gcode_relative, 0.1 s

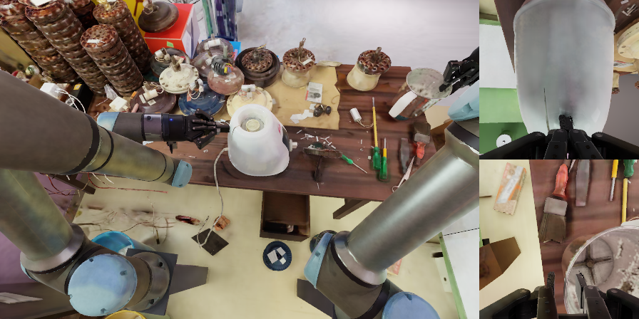R 671 -594 150, 0 12 -99, 10 99 12, 26. L 424 106 203, 23 -94 -26, 97 24 -1, 0. Camera 66 -9 756, 43 10 -90, 11 -99 -6

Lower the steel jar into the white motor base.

T1 G91 G1 X0.0 Y0.0 Z-1.7
T2 G91 G1 X0.0 Y-1.0 Z-0.6 A0.0 B0.0 C0.0 S0.1
